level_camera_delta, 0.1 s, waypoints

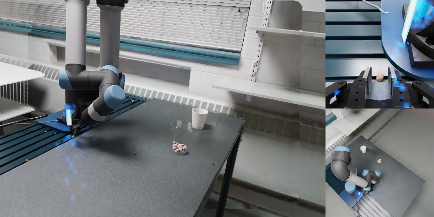R -324 495 970, -63 70 32, 45 0 89, 24. Camera 532, 3 35 94, 100 -9 0

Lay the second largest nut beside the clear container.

R493518504500500500501
